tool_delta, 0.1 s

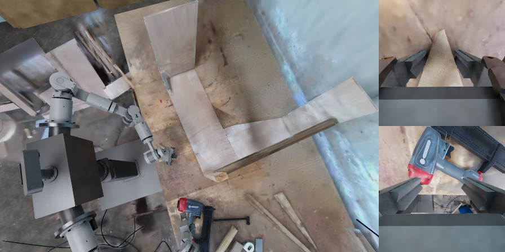R -16 1243 -330, 0 100 3, 31 3 -95, 74. L -125 1389 85, 10 99 -2, -21 1 -98, 53. Camera 1404, 0 97 23, 100 0 0

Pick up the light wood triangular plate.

R500500500 L500500500500500499519
